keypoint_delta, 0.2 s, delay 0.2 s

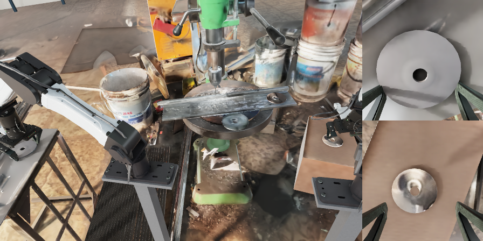R 615 788 805, -2 94 33, 100 1 3, 97. L -668 595 668, -18 98 8, 39 0 92, 95. Camera 1065, -7 61 79, 99 11 0

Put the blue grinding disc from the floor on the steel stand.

R500500500496500500504500500 L504491500502501502499500494
